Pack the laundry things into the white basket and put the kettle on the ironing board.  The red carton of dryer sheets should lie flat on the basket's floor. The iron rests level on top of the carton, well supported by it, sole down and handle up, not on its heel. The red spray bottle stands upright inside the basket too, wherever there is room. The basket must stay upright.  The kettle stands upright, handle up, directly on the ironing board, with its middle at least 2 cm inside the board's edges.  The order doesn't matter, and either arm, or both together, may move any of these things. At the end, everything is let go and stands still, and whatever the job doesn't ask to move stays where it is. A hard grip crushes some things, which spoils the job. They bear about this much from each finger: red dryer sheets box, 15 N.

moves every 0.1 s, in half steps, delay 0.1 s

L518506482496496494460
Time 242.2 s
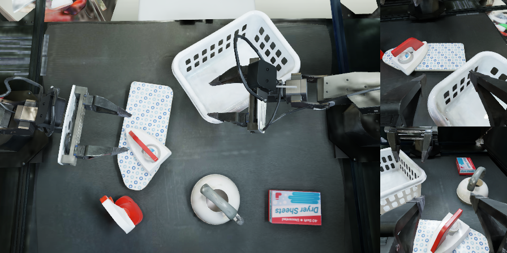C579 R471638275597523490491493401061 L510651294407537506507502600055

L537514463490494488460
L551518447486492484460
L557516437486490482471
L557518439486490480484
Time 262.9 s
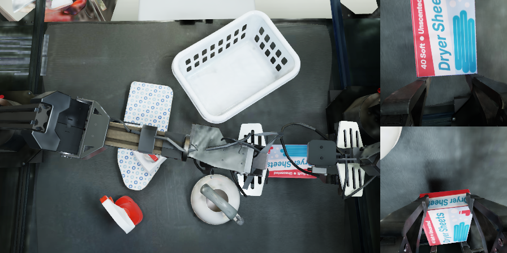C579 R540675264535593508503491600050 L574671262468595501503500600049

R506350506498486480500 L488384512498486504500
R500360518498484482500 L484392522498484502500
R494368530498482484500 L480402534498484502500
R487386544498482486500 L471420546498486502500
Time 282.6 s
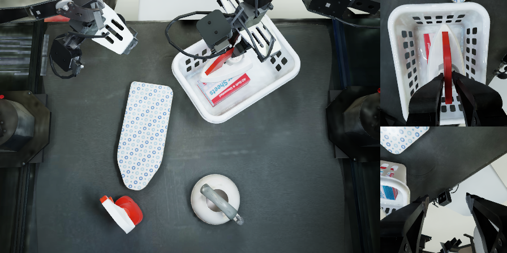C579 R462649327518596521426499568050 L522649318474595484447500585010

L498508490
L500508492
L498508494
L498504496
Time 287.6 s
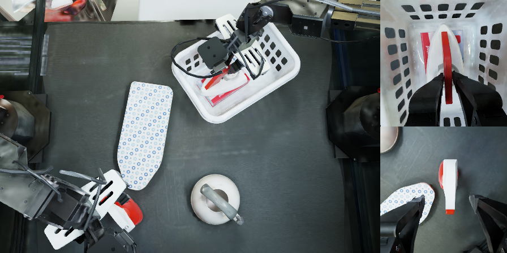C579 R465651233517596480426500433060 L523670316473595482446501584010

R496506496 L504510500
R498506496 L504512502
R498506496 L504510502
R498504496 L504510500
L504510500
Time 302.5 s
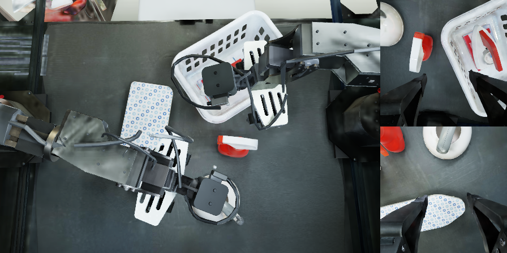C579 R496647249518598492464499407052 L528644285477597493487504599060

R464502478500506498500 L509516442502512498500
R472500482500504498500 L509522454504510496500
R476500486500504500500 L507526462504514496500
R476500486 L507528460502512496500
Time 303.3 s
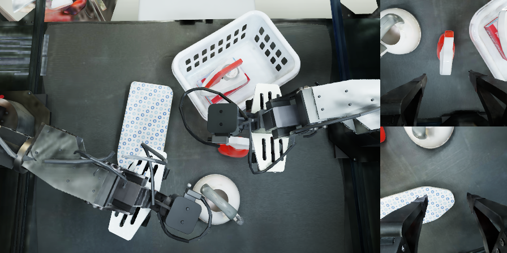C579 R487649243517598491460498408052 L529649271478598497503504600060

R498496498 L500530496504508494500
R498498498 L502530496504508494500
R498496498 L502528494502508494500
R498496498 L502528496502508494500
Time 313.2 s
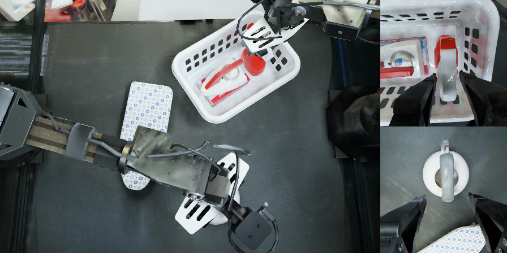C579 R518652240519596481432499427057 L543667331490598514585501553031

hold
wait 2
R504518492500498502500 L502500500500500500522
R508534484500496500500 L500500500500500500522
R506546482 L502478500500500500518
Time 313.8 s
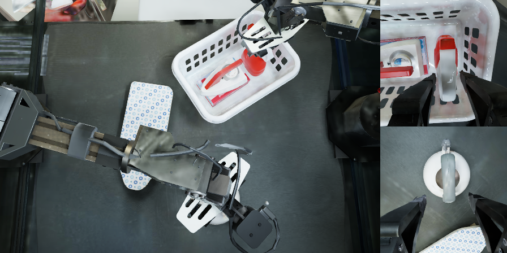C579 R519655240519596481432499426057 L543667331490599514585501553049

R504548482500496500500 L500452498
R498550484 L498426500
R496548486 L494410502
R494536488502500504483 L492414504
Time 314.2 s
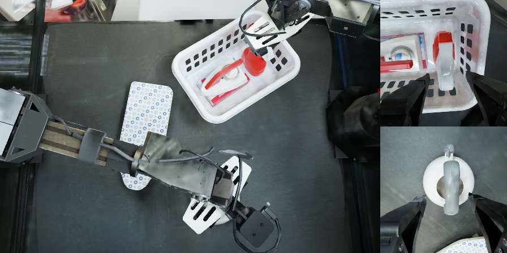C579 R521662238520596481434499425053 L544658331492599513586500552051

R494530490502500504483 L490424506
R492518490502500502490 L492452502
R492510490 L494470502
R490508492 L494482502
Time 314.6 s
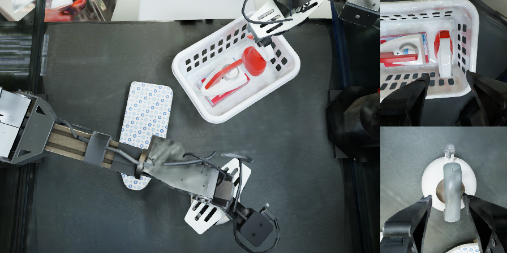C579 R522664238520596481434499425040 L544652331492599513586500552051

R492506494 L492482502
R490506492500500502460 L494484502
R492506492500500502460 L492484502
R492504494500500502474 L496488500
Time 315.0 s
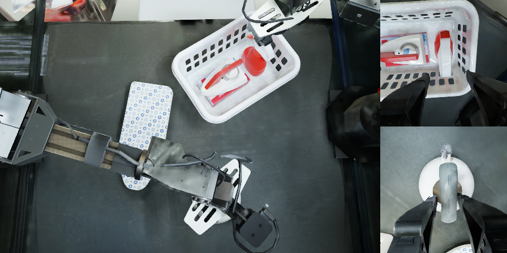C579 R521665237520596482434499425020 L543651331491599514585500552051

R494502496500500502480 L496492502
R494504496500500502480 L498496500
R494502496500500500480
R496502496
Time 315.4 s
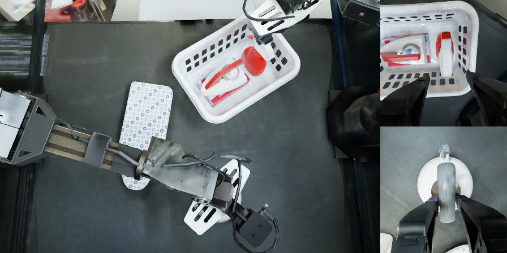C579 R521665237520596482434499425020 L543650331490599514585501552051

R496502496
R496502496
hold
R498476498
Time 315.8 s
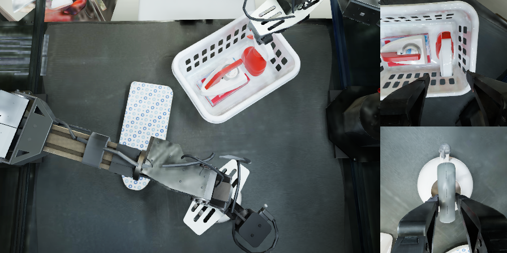C579 R521665237520596482434500425020 L543650331490599514585501552051

R498450498
R492426510
R490410526500496496490
R487400540498494492490
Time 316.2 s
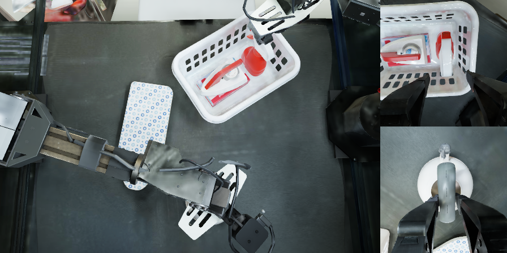C579 R516659237514597483433497426020 L543650331490599514585501552051

R479408554498494490490
R469428570496494490490
R461446577498494492490
R457460579498494492490
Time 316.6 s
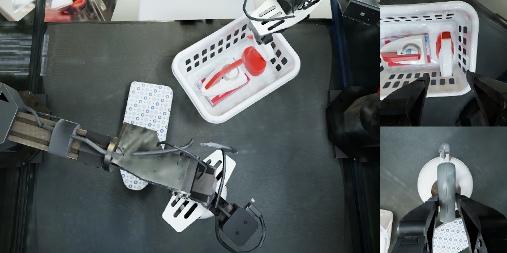C579 R508650245516597483434498425020 L543650331490598514585501552051

R455468577498494492490
R453474575498494492490
R473478556498496494490
R473482558498496494490
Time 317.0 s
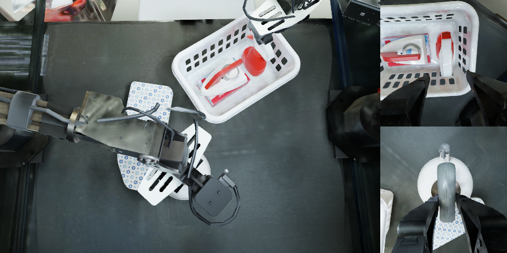C579 R499649255517597483435498424020 L543650331490598514585501552051

R463484561498496494490
R455484573498494494490
R473482558498494494490
R471486556500494494490
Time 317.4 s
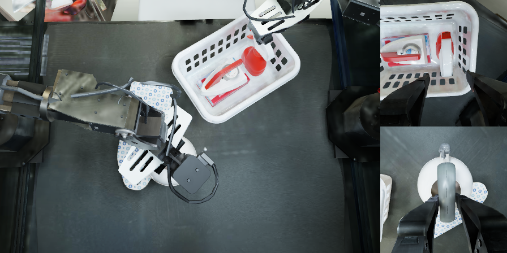C579 R492648263518597483436498424020 L543650331490598514585501552051

R461488561500496496490
R455486569500496496490
R473490556498494496490
R477490548498494496490
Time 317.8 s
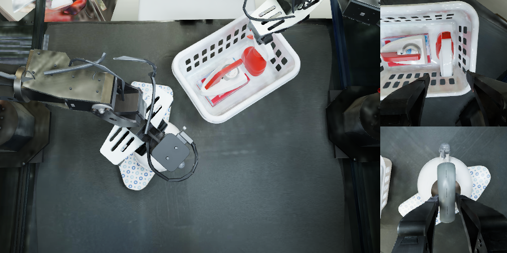C579 R484647271518597483436498423020 L543650331490598514585501552051

R477492544498496496490
R475490544500496496490
R479494542500494496490
R490494534
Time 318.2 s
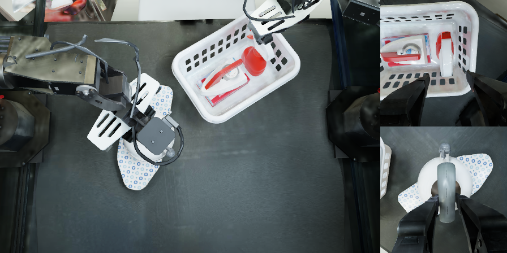C579 R479647276518597483437498423020 L543650331490598514585501552051

R494494530
R496496528
R496494526
R496492526
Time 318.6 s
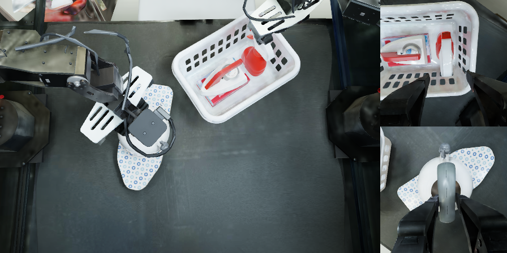C579 R477647278518597483437498423020 L543650331490598514585501552051

R496494526
R496494526
R498496522
R502496518
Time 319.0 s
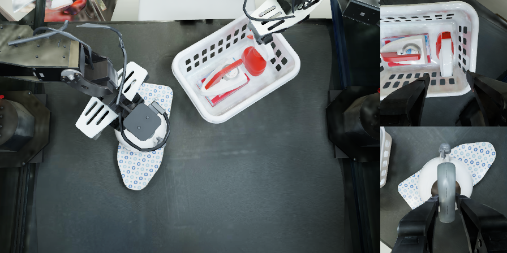C579 R475647280519597483437499423020 L543650331490598514585501552051

R504496514
R506496512
R506496512
R506496510
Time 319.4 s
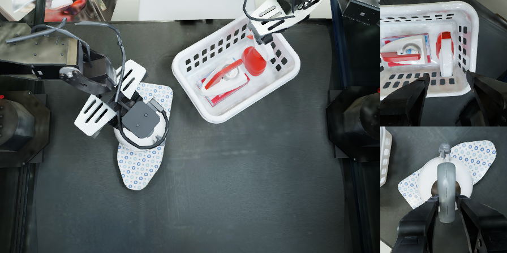C579 R475647281519597483437499422020 L543650331490598514585501552051

R506496508
R506496504
R504498500
R504496500
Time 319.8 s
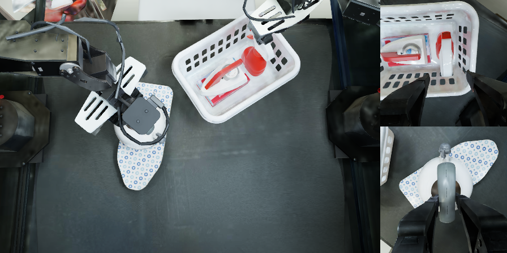C579 R475646282520597483438499422020 L543650331490598514585501552051

R504498502
R504498500
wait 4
R500518496
R502530494
R498540492
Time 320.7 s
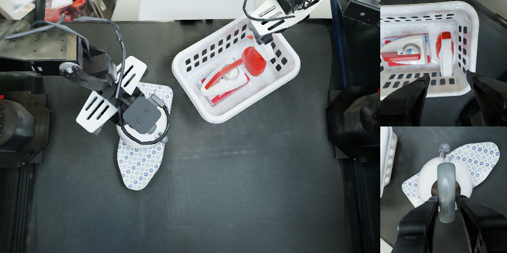C579 R477647282522596483438501421020 L543650331490598514585501552051

R494540492
R490540492
R490534492
R490532492
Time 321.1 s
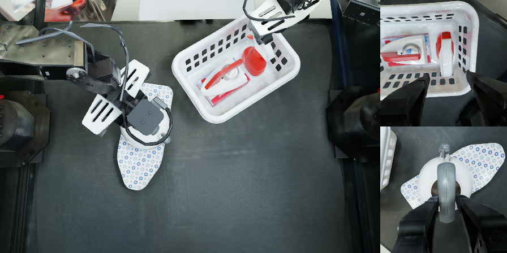C579 R477651282522596483439501421020 L543650331490598514585501552051

R490528494
R490528494
R492528494
R490526494
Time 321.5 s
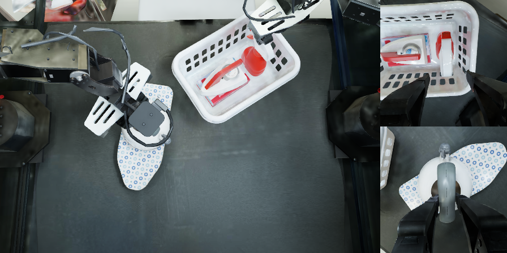C579 R477654282522596483439501421020 L543650331490599514585501552051

R490522494
R490516494
R490514494
R490514494
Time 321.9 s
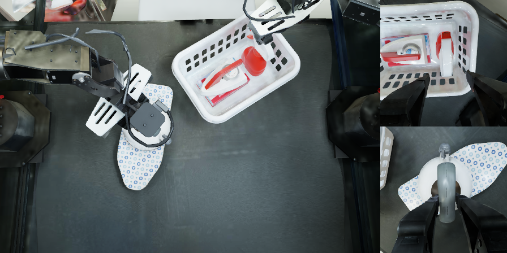C579 R477655282522596483439500421020 L543650331490599514585501552051

R490514494
R492510494
R494506496
R496504498
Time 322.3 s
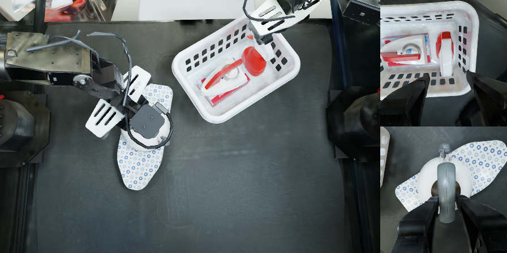C579 R476656282521596483438500421020 L543650331490599514585501552051

R496504498
R496504498
R496504498
R498504498
R498502498
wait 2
R498504498
R498502498
R498502498500500500522
R498502500500500502522
R500500500500500500517
R506494506
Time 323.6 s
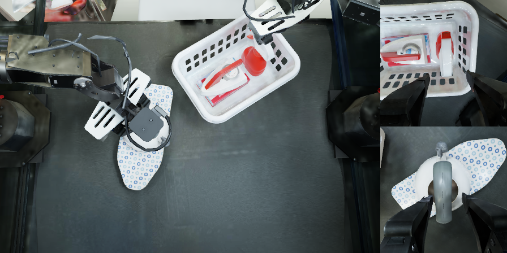C579 R475657281519597483437498422041 L543650331490599514585501552051

R506494504
R506494504
R504494504
R502472506
R500448506
R500424506
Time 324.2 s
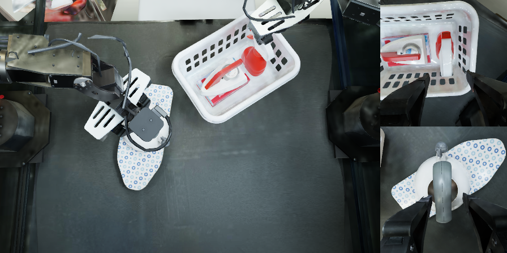C579 R475653281519597483437498422041 L543650331490599514585501552051

R502412506
R504420504
R506430502
R504456500
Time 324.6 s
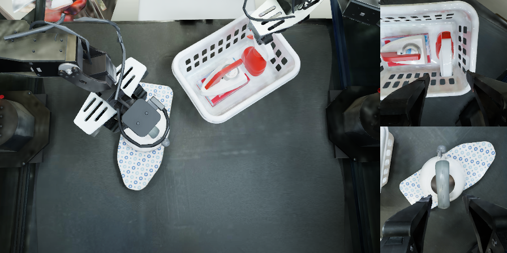C579 R475642281519597483437498422041 L543650331490599514585501552051

R502474500
R502484502
R502488500
R500488500
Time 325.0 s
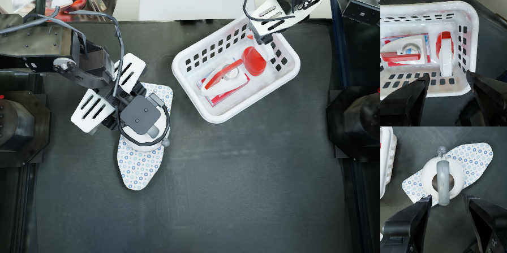C579 R475641281519597483437498422041 L543650331490599514585501552051

R500488502
R502492500
R502494500
hold
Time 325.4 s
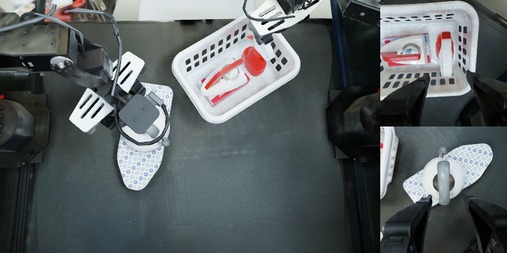C579 R476639281520596483438499422041 L543650331490599514585501552051

hold
hold
hold
hold
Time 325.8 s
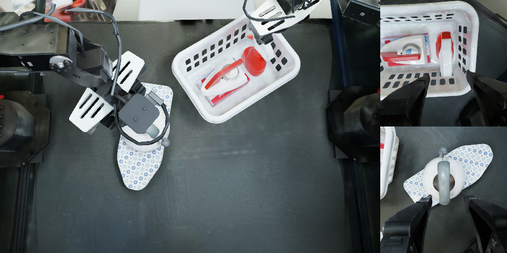C579 R476639281520596483438499422041 L543650331490599514585501552051

hold
hold
hold
hold
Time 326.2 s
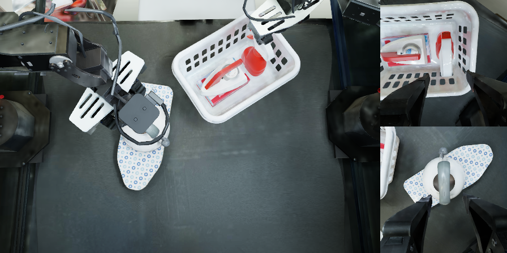C579 R476639281520596483438499422041 L543650331490599514585501552051

hold
hold
hold
hold
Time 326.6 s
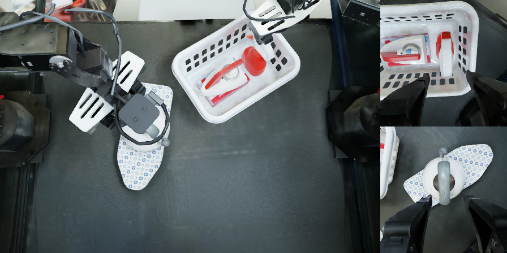C579 R476639281520596483438499422041 L543650331490599514585501552051

done
